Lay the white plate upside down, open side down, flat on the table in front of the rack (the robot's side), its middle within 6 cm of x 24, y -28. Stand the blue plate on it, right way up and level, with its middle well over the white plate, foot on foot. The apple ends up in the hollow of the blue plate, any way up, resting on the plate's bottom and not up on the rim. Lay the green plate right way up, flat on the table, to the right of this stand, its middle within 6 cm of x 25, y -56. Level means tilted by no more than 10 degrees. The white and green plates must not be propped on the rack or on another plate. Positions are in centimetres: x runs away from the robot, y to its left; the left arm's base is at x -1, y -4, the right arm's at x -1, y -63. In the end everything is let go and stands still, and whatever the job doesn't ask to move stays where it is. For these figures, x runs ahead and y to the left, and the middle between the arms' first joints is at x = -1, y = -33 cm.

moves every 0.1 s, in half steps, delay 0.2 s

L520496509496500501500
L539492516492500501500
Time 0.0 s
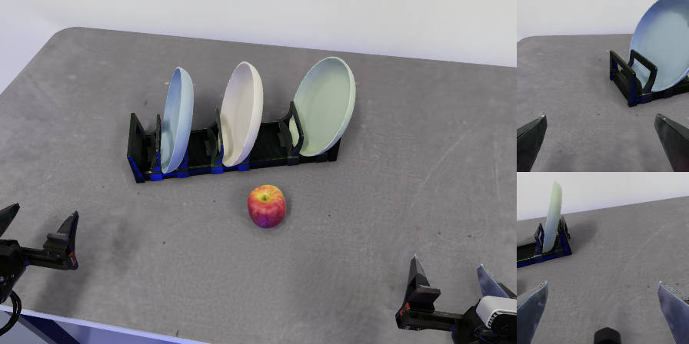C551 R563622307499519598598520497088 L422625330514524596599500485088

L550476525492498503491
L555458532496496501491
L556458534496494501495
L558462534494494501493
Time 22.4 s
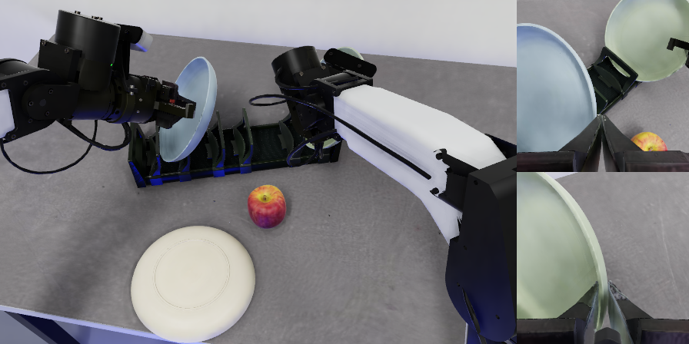C551 R544616372551557564578502437006 L476602362558559556579476444000

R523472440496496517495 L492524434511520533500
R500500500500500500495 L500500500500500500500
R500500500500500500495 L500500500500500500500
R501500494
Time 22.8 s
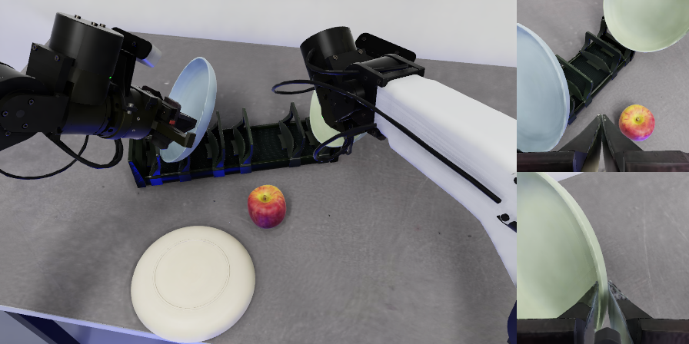C551 R549608365548560564578505438006 L477600351555564553576489436000

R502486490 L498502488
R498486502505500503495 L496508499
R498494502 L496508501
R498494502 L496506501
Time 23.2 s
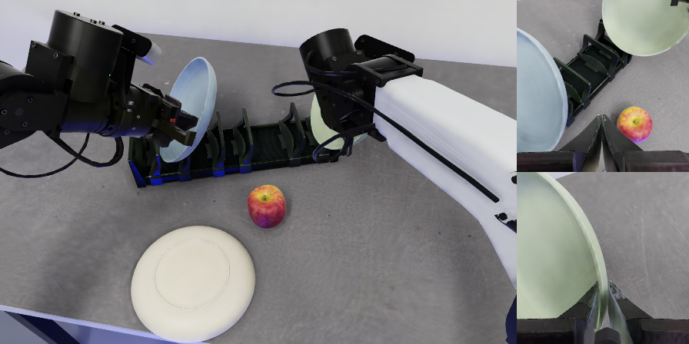C551 R549608364548561563578503438006 L478599351556563553575488435000

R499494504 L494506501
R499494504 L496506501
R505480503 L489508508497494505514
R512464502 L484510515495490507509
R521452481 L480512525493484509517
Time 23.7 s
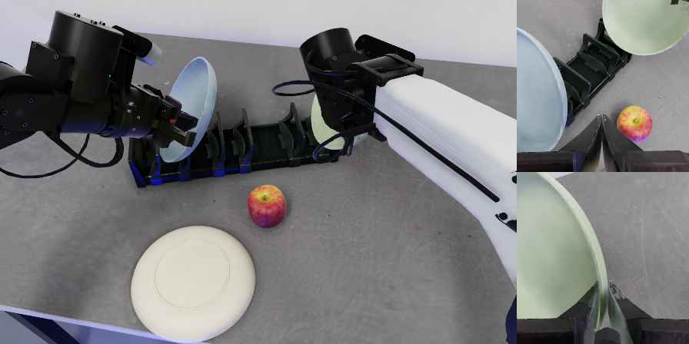C551 R549608364548561563578503437006 L478599351556564553575488435002

R526446460503498506495 L478514532494482511512
R516462469503498506495 L483512521495486509507
R510488460500498512495 L485512518495486507515
R507508440495494521495 L487510522495486507514
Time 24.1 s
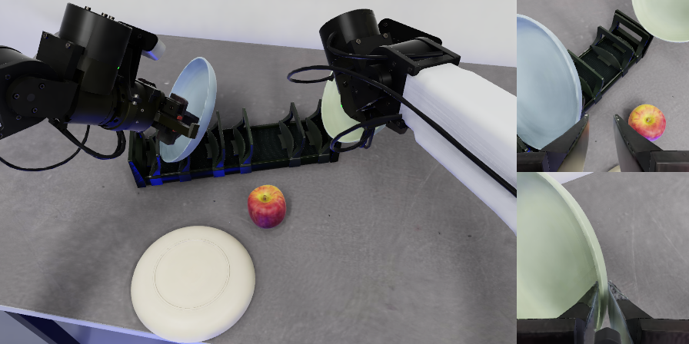C551 R553600360547561564578505437006 L475601354549569554580491441020

R508504434498496525495 L485512522493486509508
R509510440500496528495 L489514520495486507509
R507524438497496531495 L491514518495486507508
R506528443497496531495 L494512515497488505505
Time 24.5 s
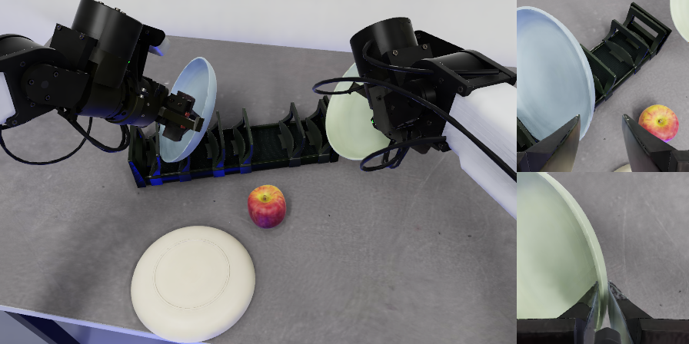C551 R556601349539568562578511439006 L474603358542572555584493446036

R504530445499494531495 L495506509498492502500
R506536446499494533495 L497502505
R505534451499494533495 L496502503
R501536453499494533495 L496502503
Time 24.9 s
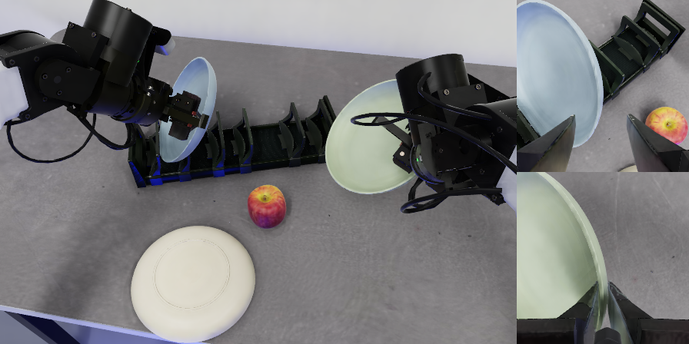C551 R559608336526577559576521439006 L474605359538574555586493449042

R501538451499492533495 L496502503
R501540453499492531495 L496502503
R501540455501492530495 L494502503
R499540456501490530495 L494502503
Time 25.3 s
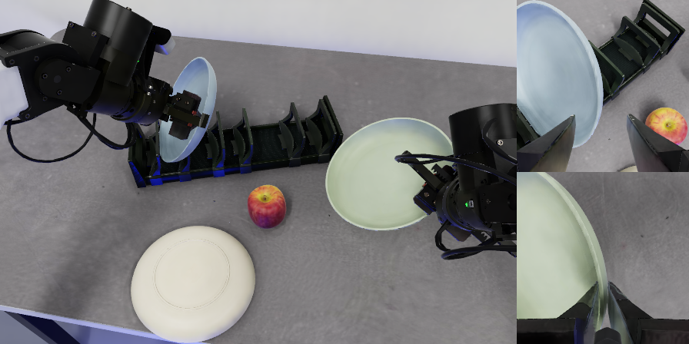C551 R562617325509583556572533439006 L474605359538574555586493450042

R500540458501490530495 L496502503
R498540458501490530495 L496502503
R498542458502490530495 L496502503
R498542458502490530495 L496502503
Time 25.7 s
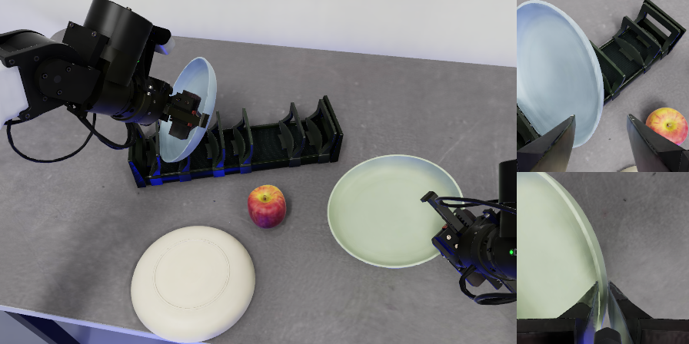C551 R564627314493585552566543438006 L474605359538574555586494450042

R496540462502488530495 L496502503
R495532468504488526495
R494526473505488521495
R493520479505490519495
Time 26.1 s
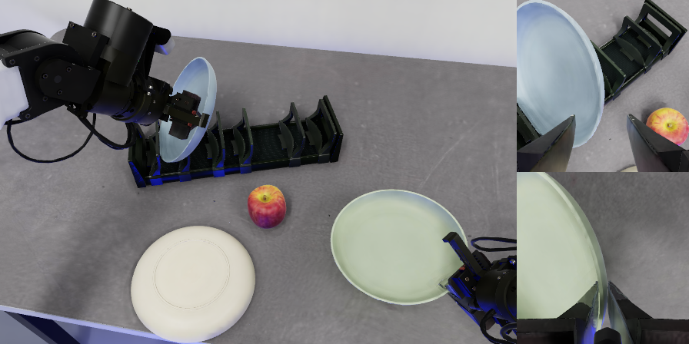C551 R566637305477584549558552437006 L473605360537574556587494450042

R492514485505492518495
R490508489506492513495
R491504491508494511495
R491504493508494511495
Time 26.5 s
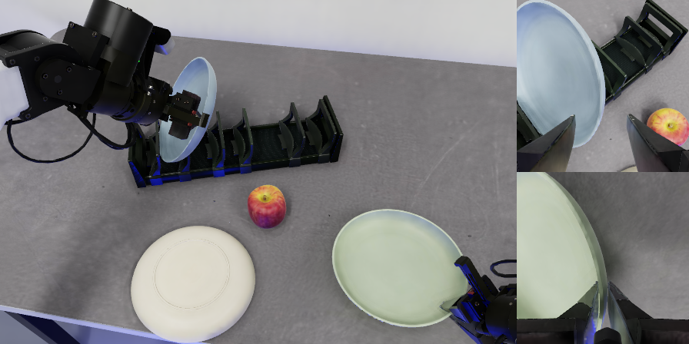C551 R567642300468583546554556437006 L473605360537574556587494451042

R491502495506494511495
R491502497505494509495
R491500497507496509495
R491500497507496509495
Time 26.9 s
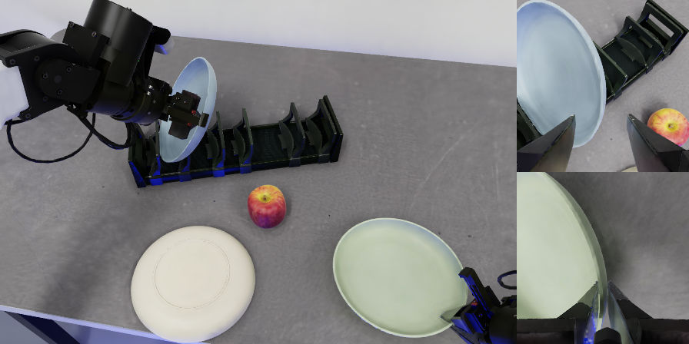C551 R567645297464582545553558438006 L473605360537574556587494451042

R492496501507496509495
R490492503507496507495
R489490506509496505495
R489490508509498505495
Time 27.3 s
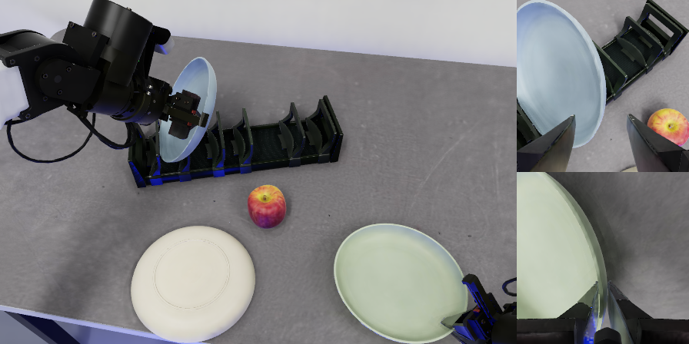C551 R568647296462581544552559438006 L473605360537574556587494451042

R491490507507498505495
R491490507507498505495
R491490507507498505495
R491490507509498505495
R491488507509498505495
R491488507509498505495
R491490507507498505495
R491490507507498505495
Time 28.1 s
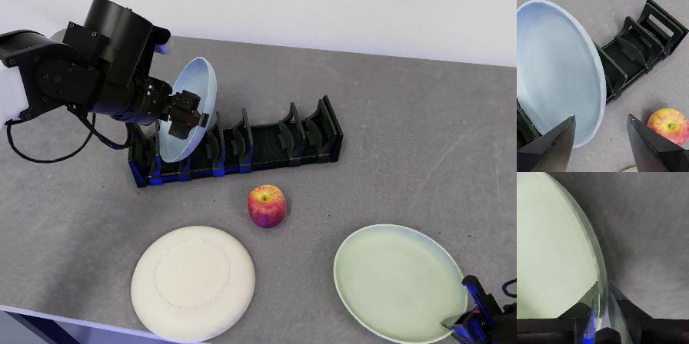C551 R568647296462581545552559438006 L473605360537574556587494451042

R491490507507498505495
R491490507507498505495
R491490507507498505495
R493492507507498503495
R497494505
R498496502
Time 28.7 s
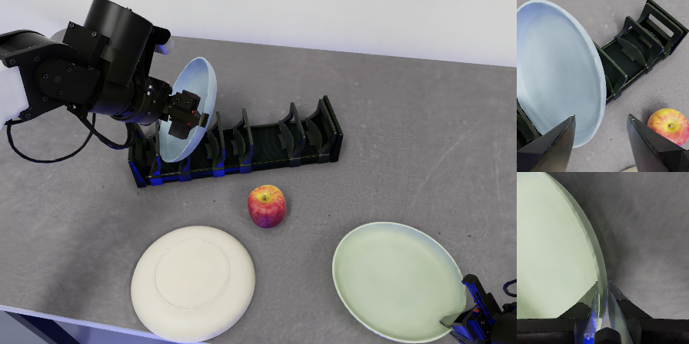C551 R567646296460580546551561439006 L473605360537574556587494451042

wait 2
L510512511
L518526524498502502500
R502512498 L523534529500502502493
R503524495504500497495 L523530529502502500493
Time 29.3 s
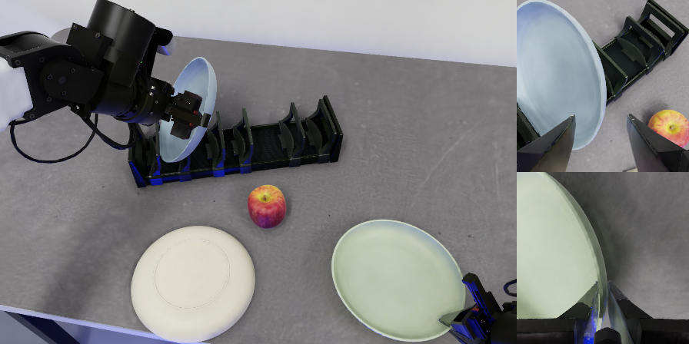C551 R567645297460579547551561440006 L474607361536575555587494451042

R503528495 L518520526504502499491
R504522501 L515518520502502500494
R505514503 L510508513502502500493
R502510502 L507504509502502500495
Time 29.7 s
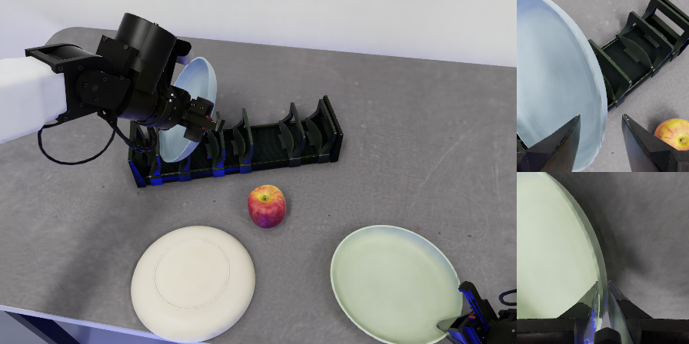C551 R567649296460578547551562441006 L477614366536575555587494451033

R500504502500500498516 L505498505502502500471
R498500502500500500516 L505496503502502500473
R503488495498502500515 L509482503502502500487
R512476488498502498505 L514472502
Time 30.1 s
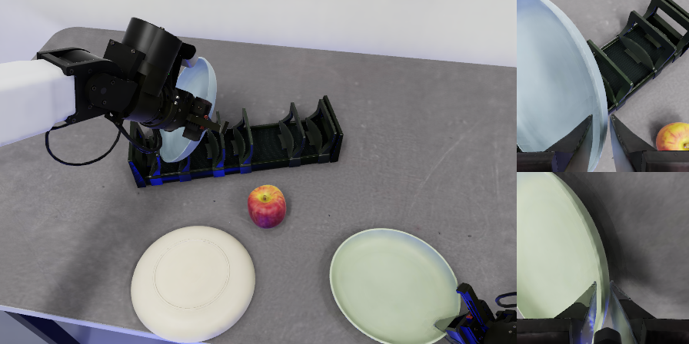C551 R567650296460578548552562442014 L478615367536575555587494451009

R500456490497498492510 L528450496
R485444496496494488508 L537434490
R467450511494492485512 L530446473503504504496
R457466523491494481508 L516468461501506510496
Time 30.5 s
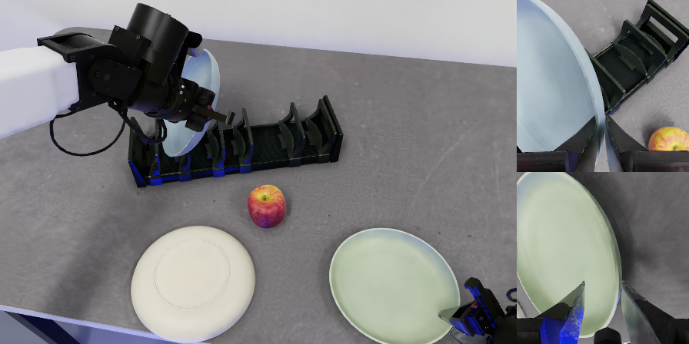C551 R567643296462578549555562444029 L482609367537575555586494450005

R458472529491498481500 L510480456502508514496
R461476536493502481508 L503486451505510518496
R460480540495502479508 L498496444507514521496
R460482542497502478505 L493506440508516523496
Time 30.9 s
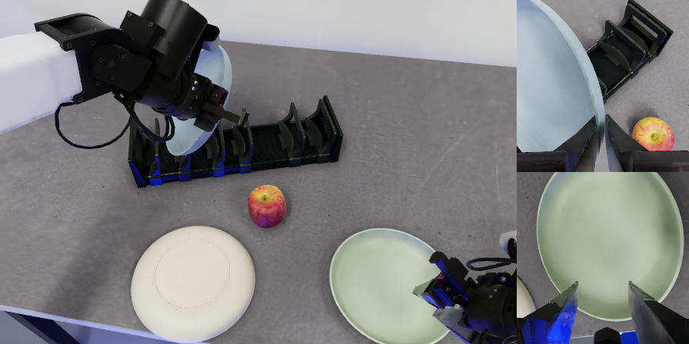C551 R557635301465583543566555448041 L485604360534577553584500446005

R460482544497502478507 L490516437506518525496
R460484546499500478506 L490520435508520527496
R471490537499502482500 L492518447507518521496
R484492529500504486500 L492520449507516521496
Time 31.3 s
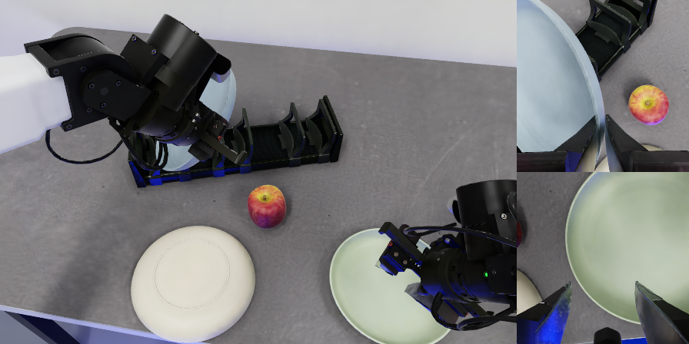C551 R546631308472588540574546451051 L485606348529580552577513438005

R489494524500504486500 L489524443508518525496
R492496517500504488500 L492520449508516523496
R501500510501504492500 L491522451508516523496
R509502505501506494500 L488528447508518525496
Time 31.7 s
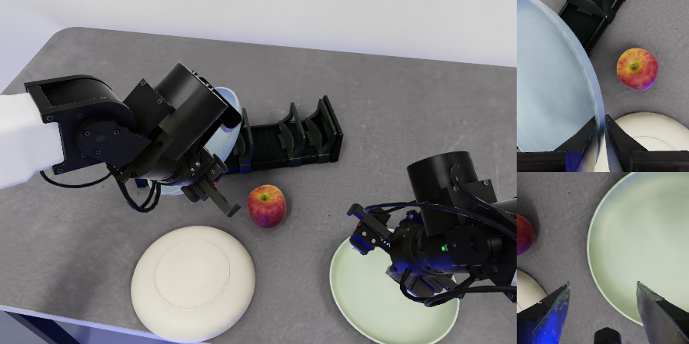C551 R540629313477589538578541452052 L483612336523583552566525430005

R511502504501506494500 L489524451505516521496
R511502504501504494500 L487526451507516521496
R511502504501504494500 L484528448510518525496
R511502504501504494500 L487524455507516521496
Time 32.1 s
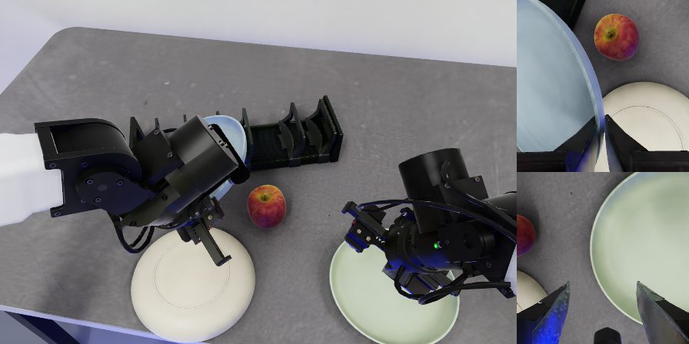C551 R539629314478590538578540452052 L482618326517584551554536424005

R511500504501504494500 L486526458507514521496
R511502504501504494500 L485530452508516525496
R511502504501504494500 L486526458507514521496
R511502504501504494500 L484528458508514523496
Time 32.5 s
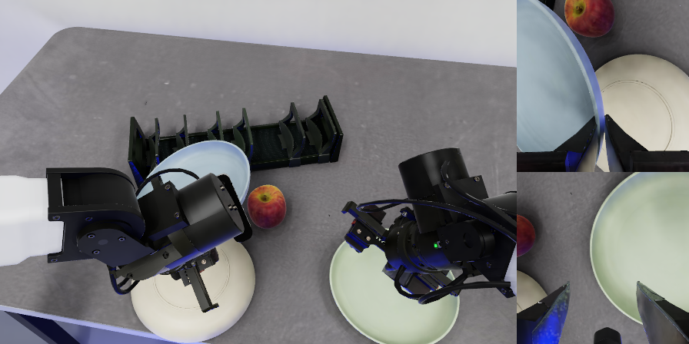C551 R539629314478590538578540452052 L480624316511584553539545420005

R511502504501504494500 L483532456510516525496
R511502504501504494500 L484528460507514521496
R509500503 L483522468507510519496
R504500501 L486518474509510517496
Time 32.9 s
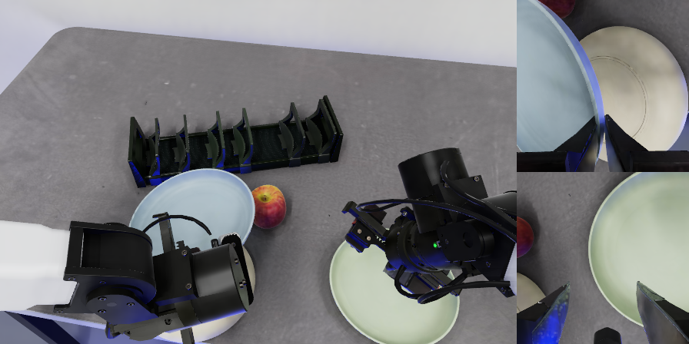C551 R540629314479590539578539451052 L478631307505584554522552417005

L486518474507510517496
L487514480506508513496
L488510486506506511496
L490506489505504509496
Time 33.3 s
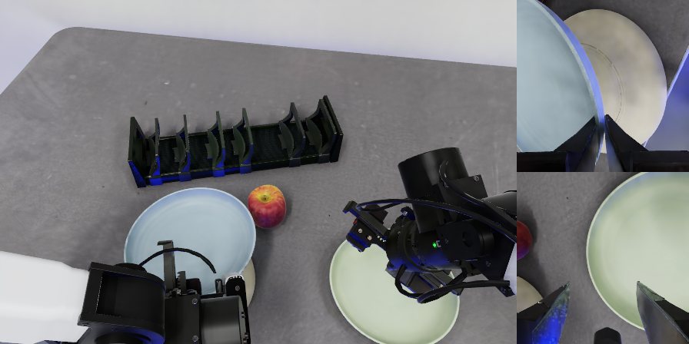C551 R540629314481590539578538451052 L476635301501583555510555417005

L491504493505504507496
L491504493505504507496
L491504493505504507496
L491504491505504507496
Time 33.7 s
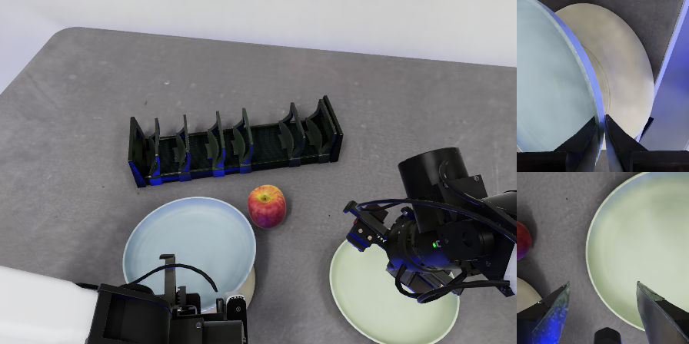C551 R541629314481590539579538451052 L475638298499583556505556417005

L491502495505504507496
L494498501505502505496
L494496503505500503496
L495494505
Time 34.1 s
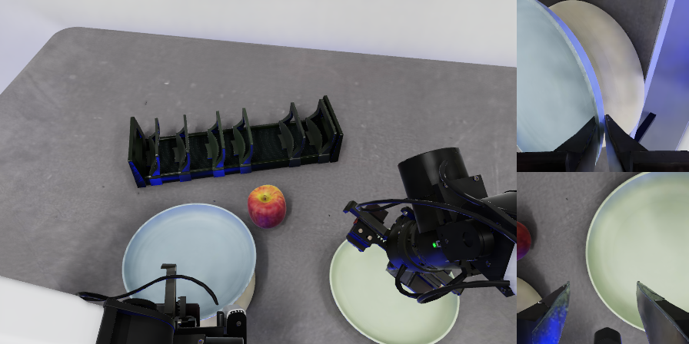C551 R541629314481590539579538451052 L475639296498582557501557418005

L495494505
L495494505
L495494505
L495494505
L495494505
L496494503
L498496500
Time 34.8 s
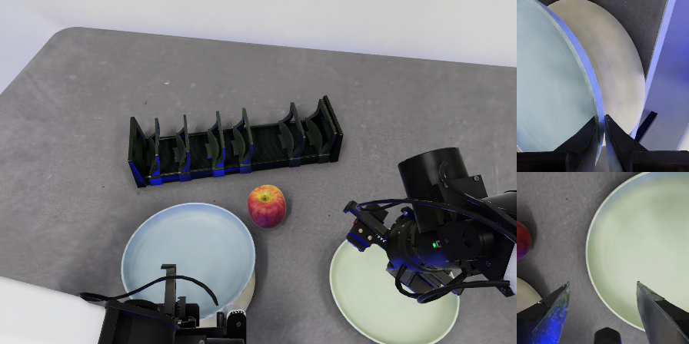C551 R541629314481590539579538451052 L474639296497582557501557418005

hold
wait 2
L501512494503500504496
L502526486505498507496
L500530488503498506496
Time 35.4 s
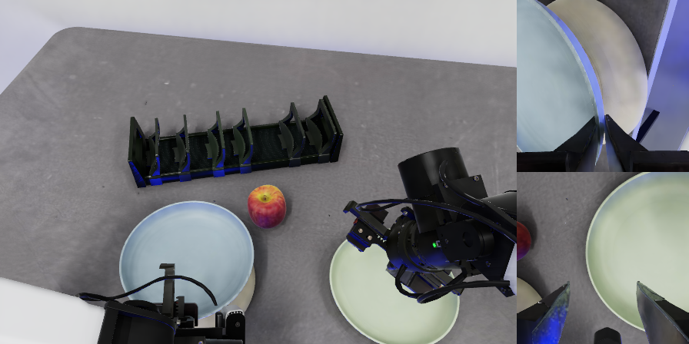C551 R541629314481590539579538451052 L474639296496581558500558419005

L499522496
L500514502
L502510502
L501504504502500500517
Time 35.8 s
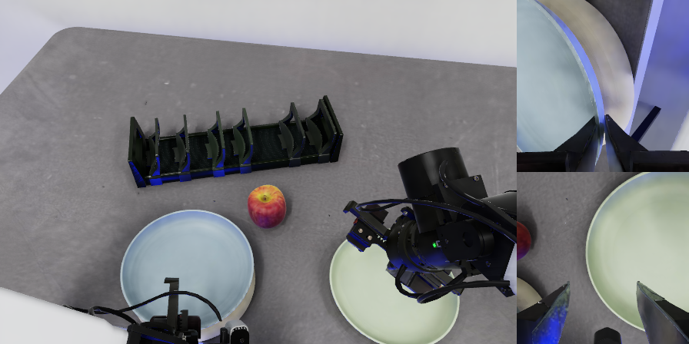C551 R541629314481590539579538451052 L474643295493580559499559420005

L499500506500500500517
L499488494500500500516
L501478482498500500507
R487498510499498496506 L485462484499496494508
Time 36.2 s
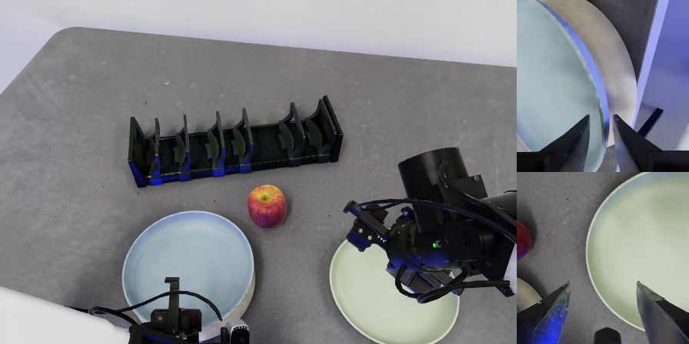C551 R541629314481590539579538451052 L474643295494579561499561421020

R473498520499496492506 L467452493502490486505
R462496528499496490508 L449456510507486477500
R460494530500496488505 L439466523508484474500
R469494525500496490500 L453478523505486479500
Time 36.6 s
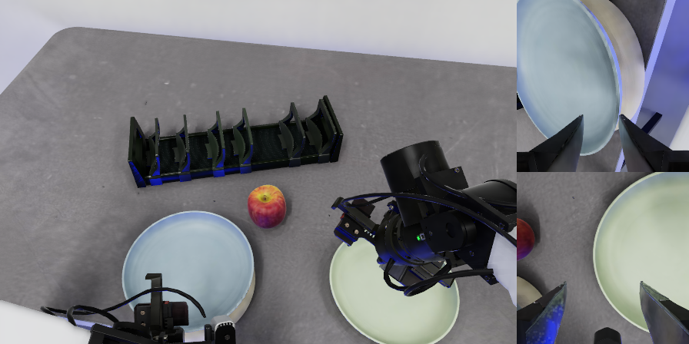C551 R537629316483591538581535453059 L471635294498578562506562422029

R465496525498496488507 L456482529507486479500
R456496533498494484507 L449484536506486475500
R460498528498496486500 L456484531507488477500
R462498528498496486506 L460486532507490477506
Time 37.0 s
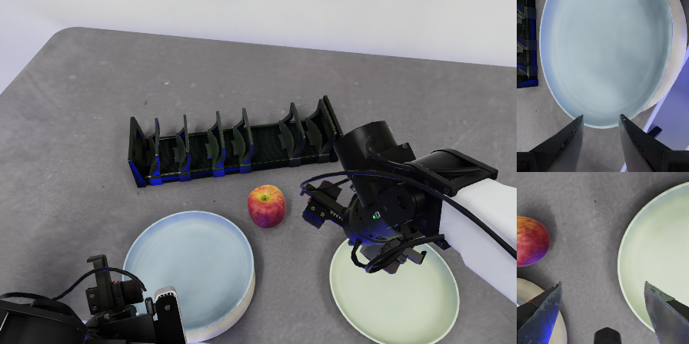C551 R529628322489592537585528456067 L460630299504574567524564427029

R456496533498494484506 L453488539506488475506
R462498528498494486500 L461488534507490479500
R463498526496494484506 L463490534507492479500
R458498533495494482506 L456490541508490474500
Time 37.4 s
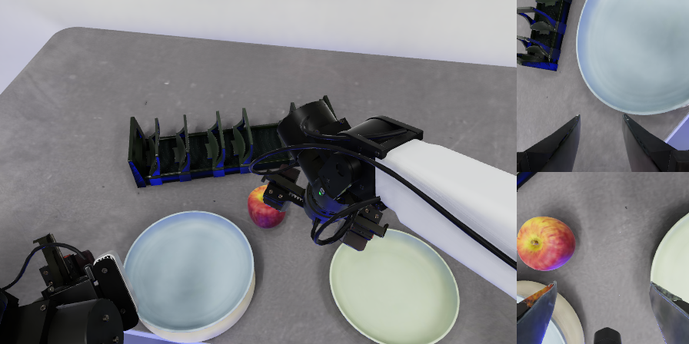C551 R519627329495593536589521460074 L450627307510569572541563434034

R463500526498494484500 L467492533505492477500
R469502521498496484505 L471494533505496477500
R467498525496496484505 L465494540506494473500
R473500522496496488500 L475492534507498477500
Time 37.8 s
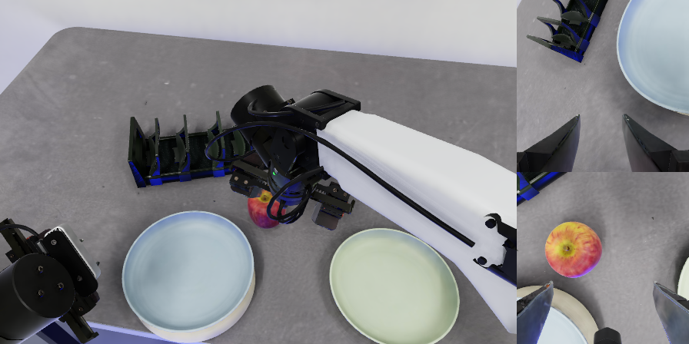C551 R511627335501594535593512464081 L441625314512563577556560443034

R484504513497498490500 L484492531507502479506
R489502508497498490500 L484494531507502479506
R489504508497498490500 L488492528507502481500
R493504507499498492500 L497490523508506483500
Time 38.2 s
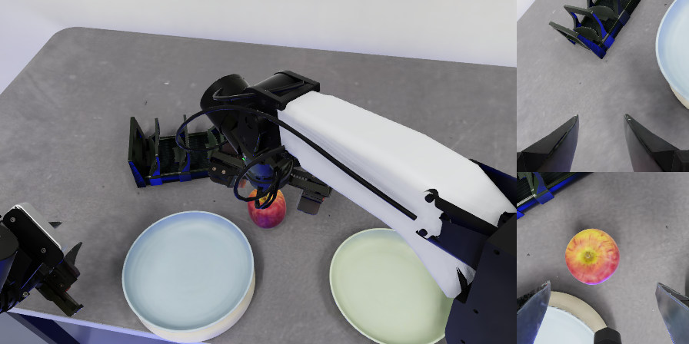C551 R505626339506594535594507466084 L432625321513558581569553451038

R497504505499498494500 L501490518508506485500
L502490516506506487500
R502504500 L502490514506506489500
R504504499 L504490514505506491500
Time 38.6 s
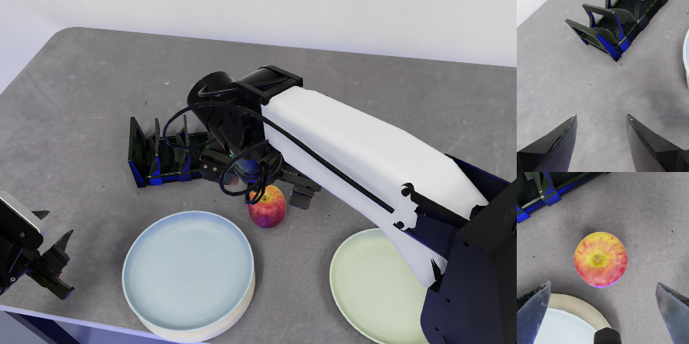C551 R503626341507593535594505468084 L428624325515554583575548455039

R502506500 L504492512505506491500
R504506499 L504492512505504491500
R504504499 L504492512505504491500
R504504499 L507492509505506493500
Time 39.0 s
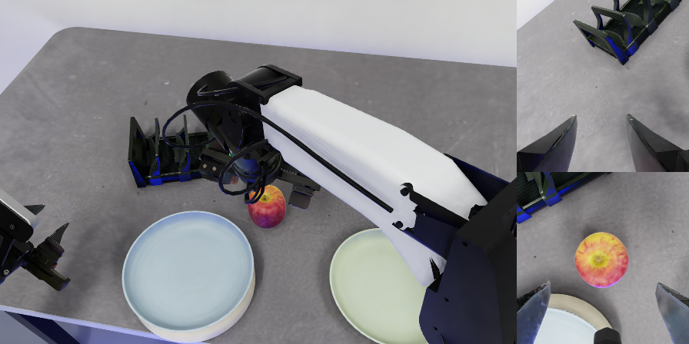C551 R503626341508593535594504468084 L426624327516552584578545457039

R504504499 L511494504505508495500
R504504499 L512494502504508497500
R504504499 L510494500504506497500
R504506499 L510492500504506497500
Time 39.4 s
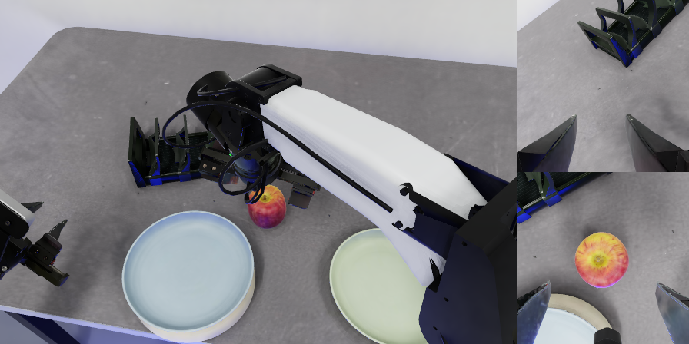C551 R503626341508593535594504468084 L425624328516551584580544458039

R502504500 L510492500504506497500
R502504500 L510494500504506497500
R502504500 L510494500502506498500
R502504498 L510494500502506498500
R502504498 L510494500502506498500
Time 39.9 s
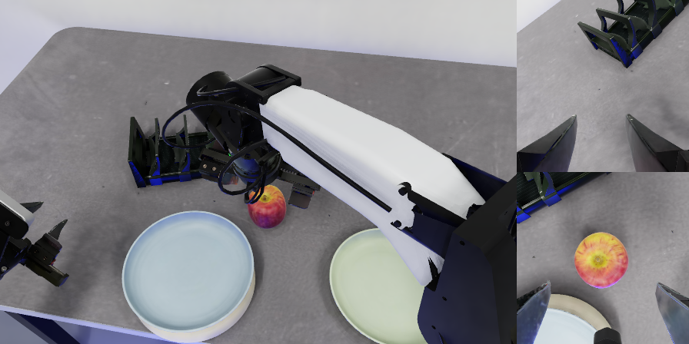C551 R503626341508593535595504468084 L425624328516551584580544458039

R504504497 L510494502504506497500
R504504499 L510492502504506497500
R504504499 L510492502504506497500
R504502499 L510494500504506497500
R504502497 L510494500504506497500
R504502499 L510494500502506498500
L510494500502506498500
L510494500502506498500
L510492502504506497500
L510492502504506497500
L510492502504506497500
L510492500504506497500
L510492500504506497500
L510494500502506498500
L508494501502506498500
L508494501502506498500
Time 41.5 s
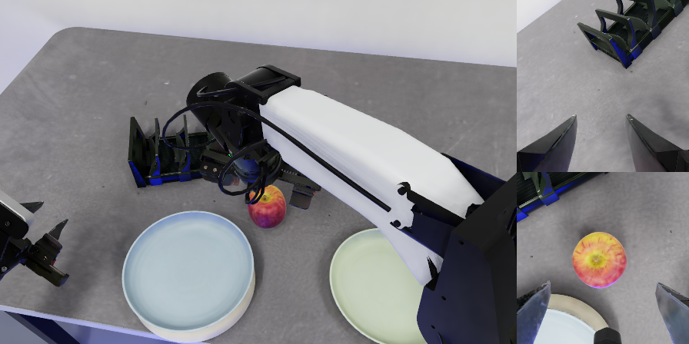C551 R503626341509594534595503468084 L425624328517551584580544458039

L508494501
L508494501
L508494501
R493526507 L506494501
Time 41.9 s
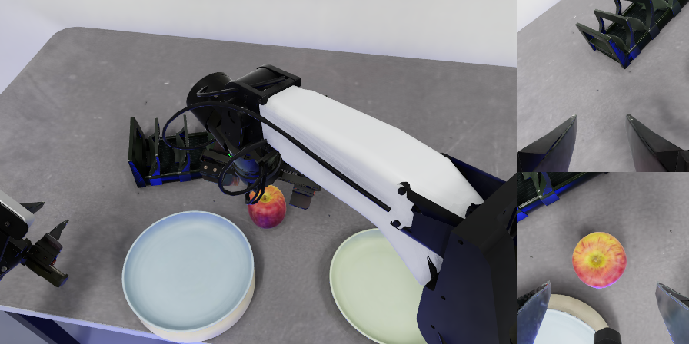C551 R503626341509594534595503468084 L426624328518551584579543457039

R488550516 L506494501
R493564521 L506494501
R500562524 L508494501
R504558526 L508494501
R502560524 L506494501
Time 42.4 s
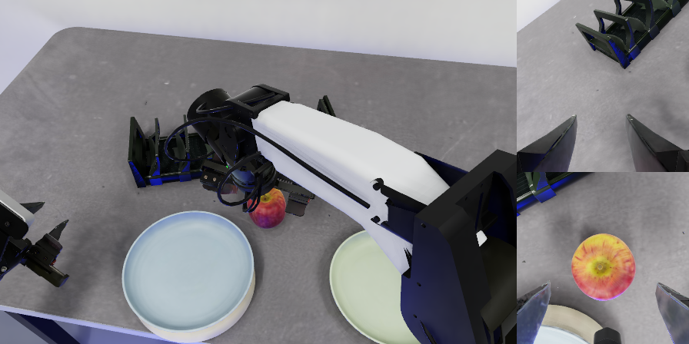C551 R503635343510594533595502468084 L426624328518551584579543457039

R499548518 L506494501
R498534512 L506494501
R497518507 L506494501
R496512503 L506494501
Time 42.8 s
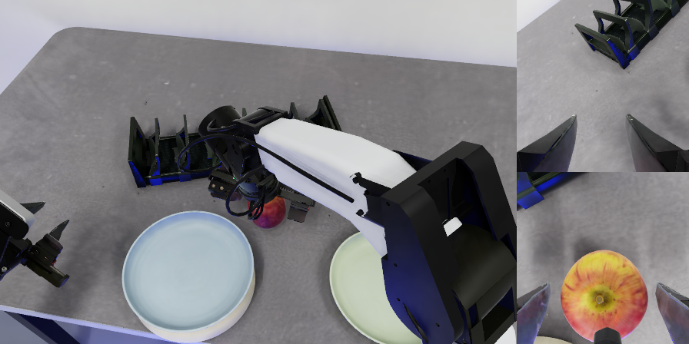C551 R504646348510593534594502467084 L426624328518551584579543457039

R496508501498500502464 L506494501
R496506499498500502464 L504494501
R496504499498500502478 L504494501
R496504499498500502484 L504494501
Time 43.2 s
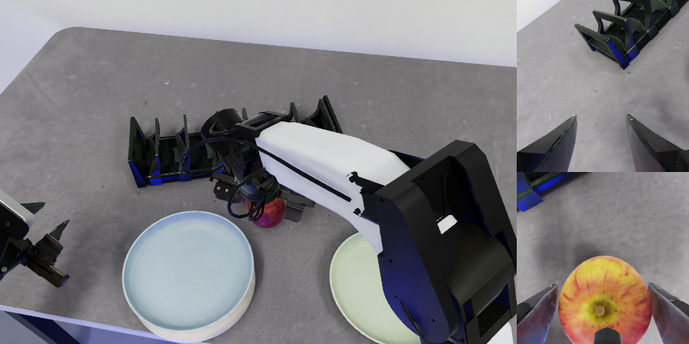C551 R504647348510593534594502467068 L426624328518551584579543457039

R496502499498500502485 L506494501
R496502499498500502485 L506494501
R497484496 L504494501
R497466496 L502494502
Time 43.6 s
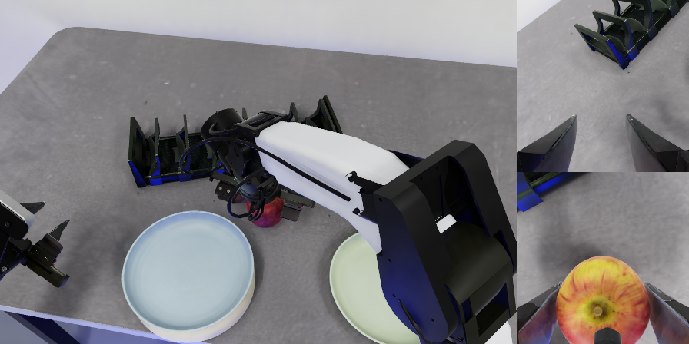C551 R504647348510593534594502467064 L426624328519551584579543456039

R495444493 L504494501
R492430489 L504494501
R487430484 L504494501
R485436478 L504494501
